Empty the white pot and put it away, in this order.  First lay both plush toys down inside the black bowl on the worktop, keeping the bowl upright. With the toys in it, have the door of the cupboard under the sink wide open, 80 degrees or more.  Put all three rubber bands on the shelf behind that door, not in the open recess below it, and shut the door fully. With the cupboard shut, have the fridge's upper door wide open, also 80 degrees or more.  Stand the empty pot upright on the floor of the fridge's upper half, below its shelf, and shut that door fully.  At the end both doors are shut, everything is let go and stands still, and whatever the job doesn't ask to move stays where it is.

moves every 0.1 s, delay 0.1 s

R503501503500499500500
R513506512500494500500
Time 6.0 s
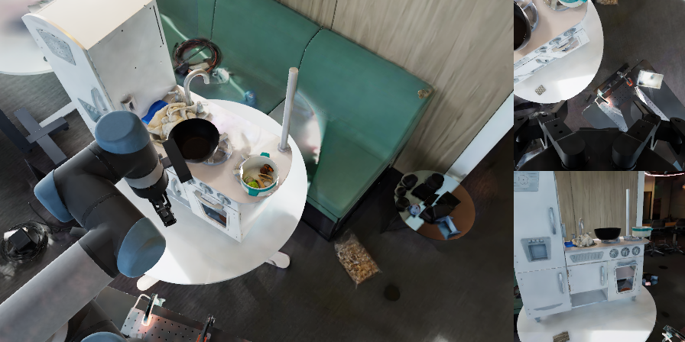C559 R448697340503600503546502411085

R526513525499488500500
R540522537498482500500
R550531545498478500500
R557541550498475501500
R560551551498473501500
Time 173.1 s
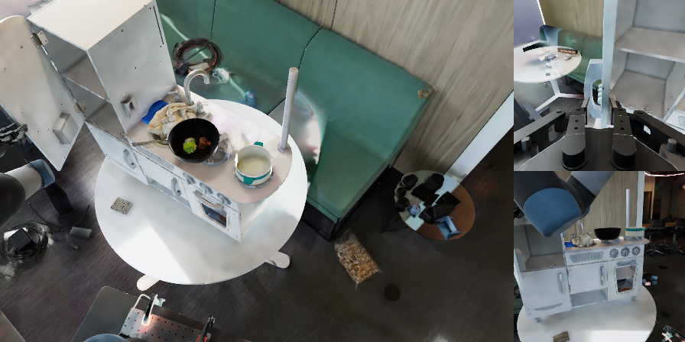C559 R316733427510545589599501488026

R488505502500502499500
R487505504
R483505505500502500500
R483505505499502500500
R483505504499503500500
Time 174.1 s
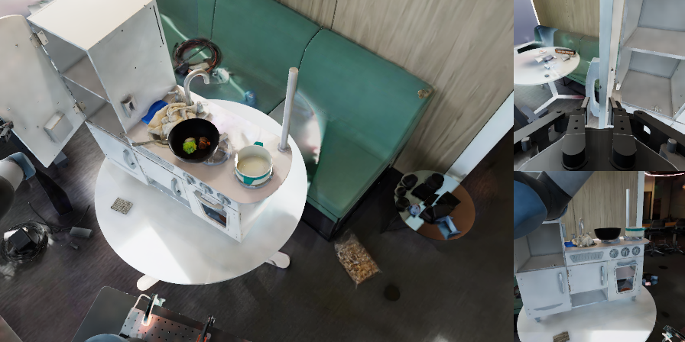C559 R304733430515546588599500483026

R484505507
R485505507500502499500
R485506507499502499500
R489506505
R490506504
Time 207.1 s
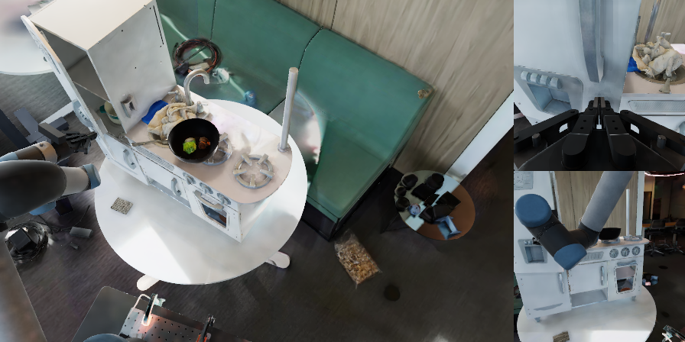C559 R362762441549546574583500445001

R514500512
R514500511
R514500511500499499499
R513499512
R512500511
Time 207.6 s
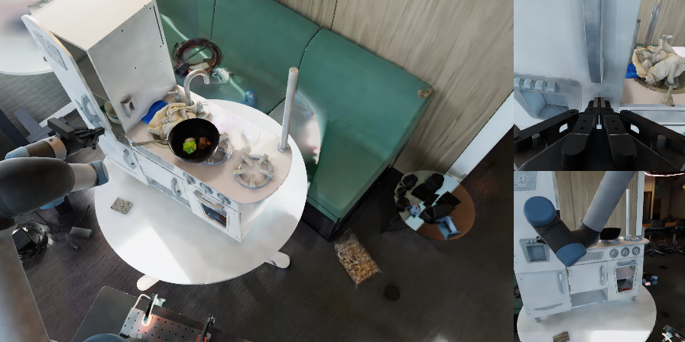C559 R367762446549545575584500445001

R510500510
R510500510
R509499510
R508499509
R507500507
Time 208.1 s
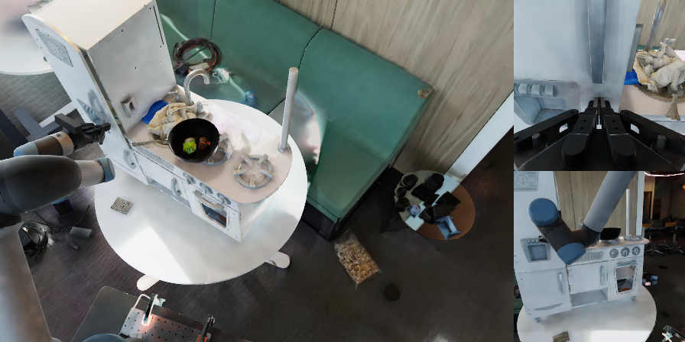C559 R371762451548545575584500446001

R506500507
R505500505
R504500505
R503500502
R502500502
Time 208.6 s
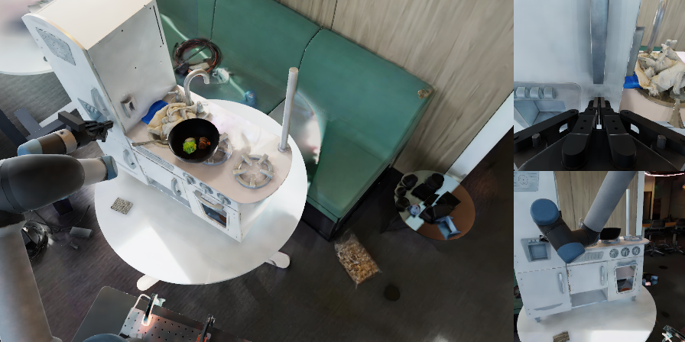C559 R373762453548545575584500446001

R500500500
R500500500
R498501496
hold
hold
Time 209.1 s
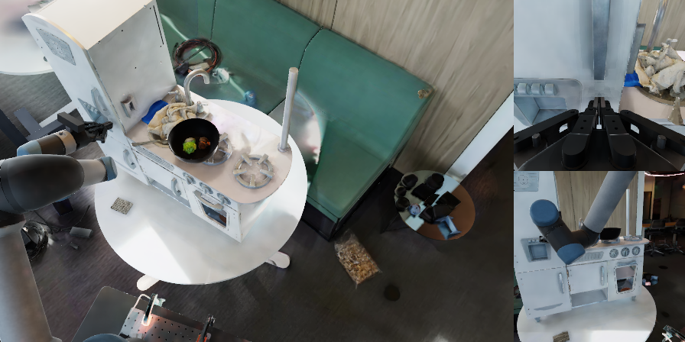C559 R372762452548545575584499446001

hold
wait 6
R498495496500500500540
R495491493500500500540
R493487490500500500540
R493487490500500500540
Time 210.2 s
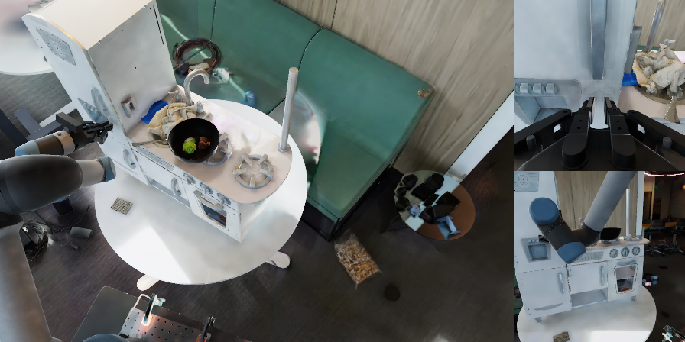C559 R372761450549545575584499446020

R493487490500500500533
R493488490500499500521
R494491493500499500509
R495491493500500500526
R494490492500500500526
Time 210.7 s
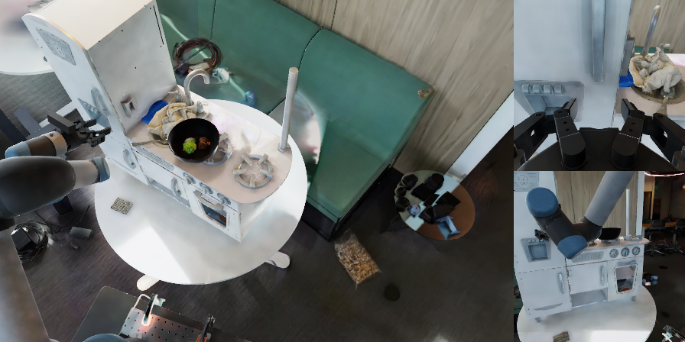C559 R369756446548545575584500446060

R493487490500500500525
R492487489500500500512
R492487490
R492488489
R495491493
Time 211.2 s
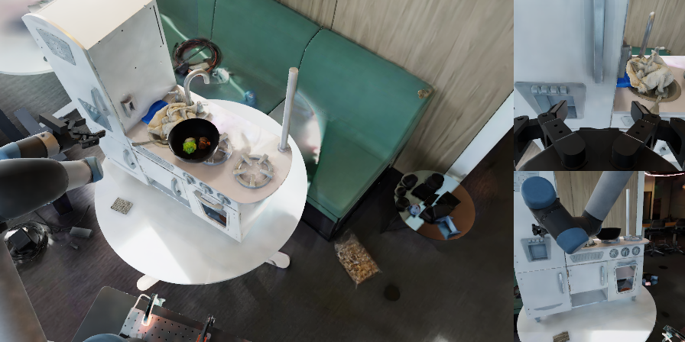C559 R366751442549545575584500446085

R497495496
hold
hold
hold
hold
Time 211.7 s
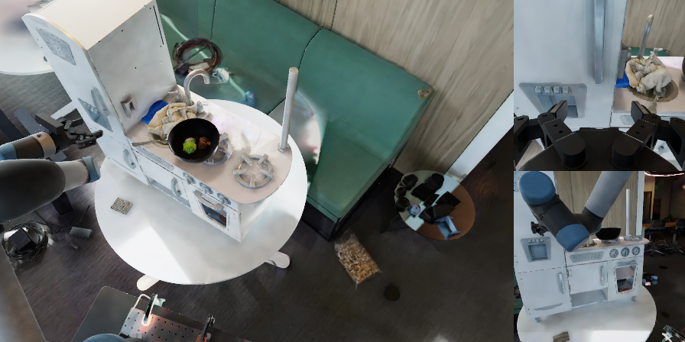C559 R365750441549545575584500446085

hold
hold
hold
hold
hold
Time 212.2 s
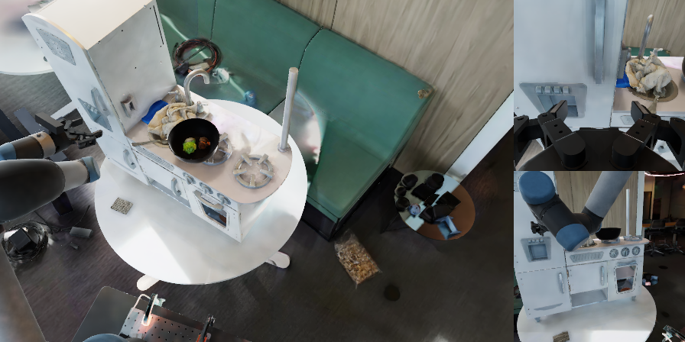C559 R365750441549545575584500446085

hold
hold
hold
hold
hold
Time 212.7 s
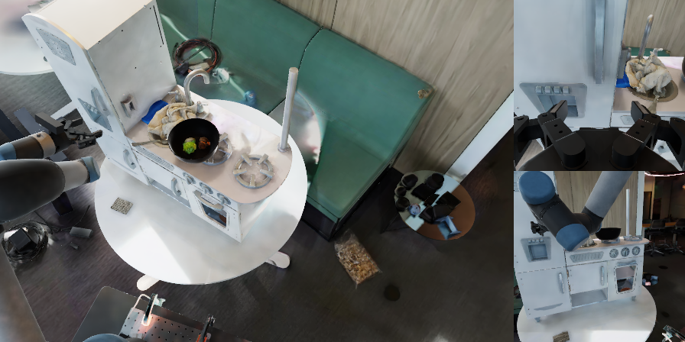C559 R365749441549545575584500446085

done
